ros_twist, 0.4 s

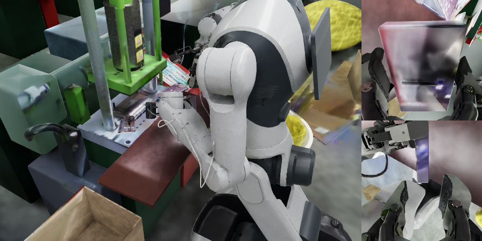R 268 -117 267, 1 56 -83, 20 -81 -55, 45. L 311 -51 187, 36 -73 -58, 32 -49 81, 86. Camera -201 840 922, 38 -69 -62, -87 -48 1

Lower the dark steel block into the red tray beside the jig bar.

right_twist: {linear: {x: 0.000, y: -0.001, z: -0.001}, angular: {x: 0.00, y: 0.00, z: 0.01}}
right_gripper: {position: 0.046}
left_twist: {linear: {x: 0.001, y: 0.001, z: 0.000}, angular: {x: 0.00, y: 0.00, z: 0.00}}
left_gripper: {position: 0.045}
